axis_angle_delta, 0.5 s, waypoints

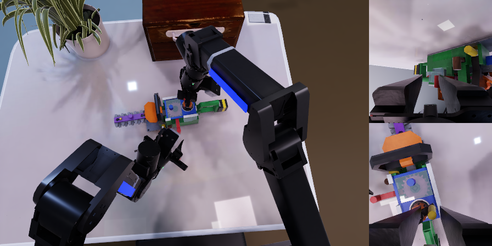R 504 -71 146, 6 24 -97, 97 -26 -1, 30. L 365 -27 78, 59 -61 -53, 72 70 -1, 30. Camera 206 -40 759, 30 -3 -95, -16 -99 -2

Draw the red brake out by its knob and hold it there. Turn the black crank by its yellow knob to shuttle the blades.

right position: 0.3 -1.5 9.5; rotation: 0.01 -0.77 0.64 25.3
left position: 3.3 8.2 5.6; rotation: 0.26 0.11 0.96 9.5; gripper: 2.9
